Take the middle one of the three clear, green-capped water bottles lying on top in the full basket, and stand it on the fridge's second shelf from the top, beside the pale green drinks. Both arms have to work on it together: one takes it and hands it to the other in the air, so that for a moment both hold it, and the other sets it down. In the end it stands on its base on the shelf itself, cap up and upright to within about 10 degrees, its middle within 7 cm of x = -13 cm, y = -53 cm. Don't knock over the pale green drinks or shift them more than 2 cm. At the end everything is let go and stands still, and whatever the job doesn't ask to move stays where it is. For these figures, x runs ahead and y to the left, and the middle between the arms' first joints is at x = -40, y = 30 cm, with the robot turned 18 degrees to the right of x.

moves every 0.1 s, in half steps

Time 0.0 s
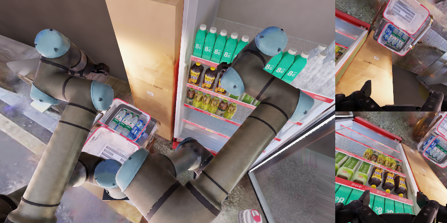C558 R568652396500588548400500499087 L422653394498587549400500497087

L498514506500502500480
L497530510497502500480
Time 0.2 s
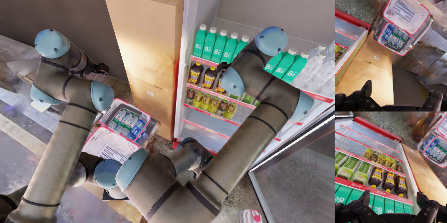C558 R568652396500588548400500499087 L422654395498587549400500497078

L493552518496504502482
L491562521494504501500
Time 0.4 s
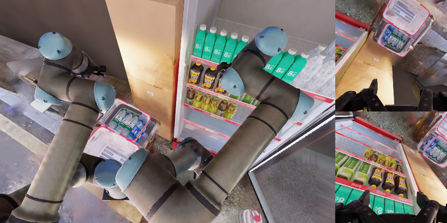C558 R568652396500588548400500499087 L422657396498588548400499498067

L486594533493508502500
L483618540492510501500
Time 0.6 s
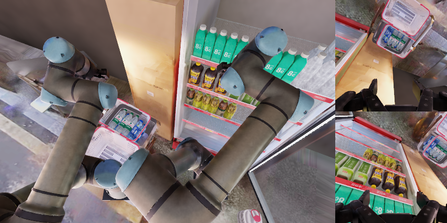C558 R568652396500588548400500499087 L420667399499589546400499501067

L482640547489512504500
L480642548490512502500
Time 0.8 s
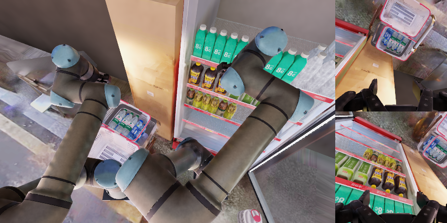C558 R568652396500588548400500499087 L419680404500590543400498504067

L481644549489512504500
L480644548489512501500
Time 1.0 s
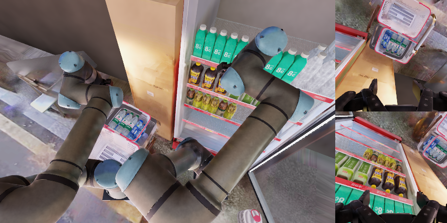C558 R568652396500588548400500499087 L417693408501592540400497508067

L481644549487512503500
L478646549489510501500
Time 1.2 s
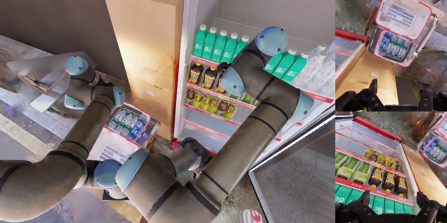C558 R568652396500588548400500499087 L415706413502593537401497512067

L481646549489510504500
L480646548490512502500
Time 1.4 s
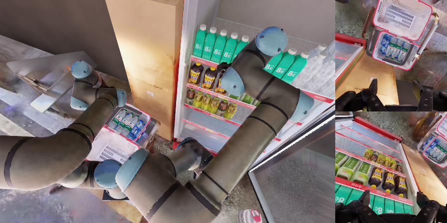C558 R568652396500588548400500499087 L413719417502594534401496515067

L481644549489512504500
L478646549489512501500
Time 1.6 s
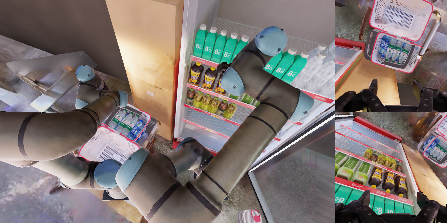C558 R568652396500588548400500499087 L412732421502595530402496519067

L481644549487512503500
L480644551490512502500
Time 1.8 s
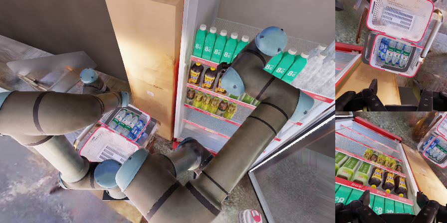C558 R568652396500588548400500499087 L410745426503596527403496523067

L480644551490512502500
L480644551490512502500
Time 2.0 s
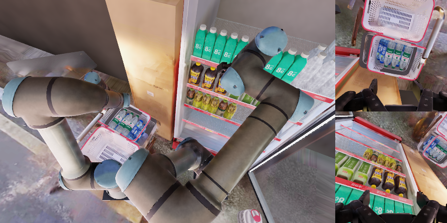C558 R568652396500588548400500499087 L408758430503597524404496527067

L480642551489512501500
L481644549489512504500
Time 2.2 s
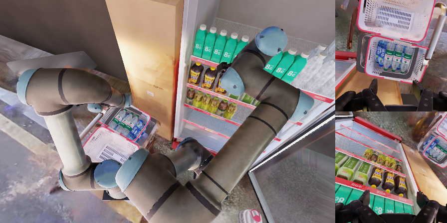C558 R568652396500588548400500499087 L406771435503598520405497530067

L478644549490510502500
L480646548489512504500
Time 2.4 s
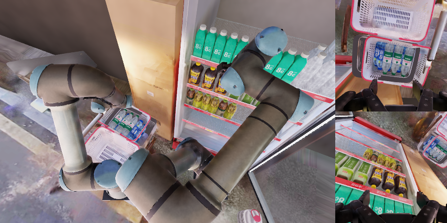C558 R568652396500588548400500499087 L404784439502599517406496534067

L478644549489512501500
L480644551490512502500
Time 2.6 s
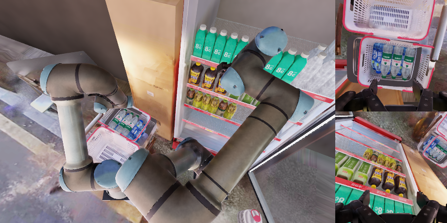C558 R568652396500588548400500499087 L403797444502599513407497538067

L478646549490510502500
L481646549489512504500
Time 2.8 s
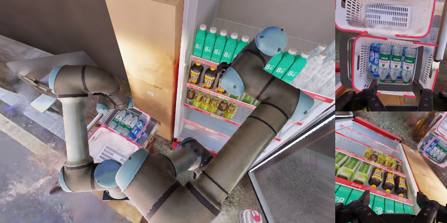C558 R568652396500588548400500499087 L401810448502599510409497541067

L480644548487512503500
L480646548487512503500
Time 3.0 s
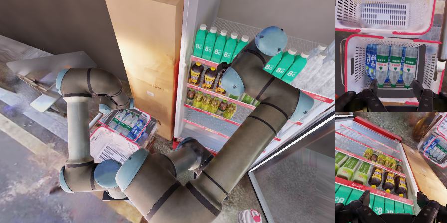C558 R568652396500588548400500499087 L400819452501600507410498544067

L479646545490510502500
L481648543490510502500
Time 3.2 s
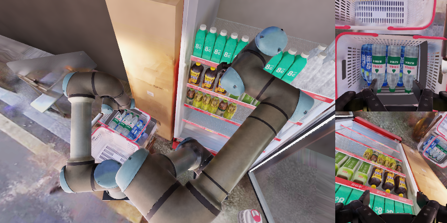C558 R568652396500588548400500499087 L397836457501600503412499547067

L484650533493508502500
L487652528493508502500
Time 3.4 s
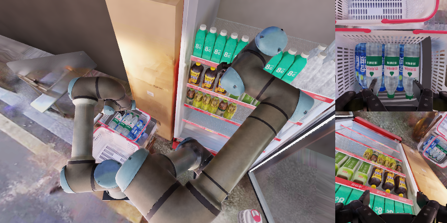C558 R568652396500588548400500499087 L396846460500600501413500549067

L493644512
L495634506
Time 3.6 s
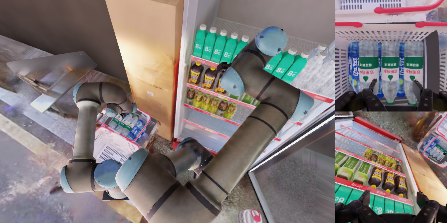C558 R568652396500588548400500499087 L395859462500600500414500551067

L500602497
L500574500
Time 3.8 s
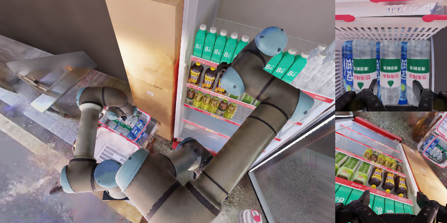C558 R568652396500588548400500499087 L395871462500600500414500551067

L500534497
L500516500
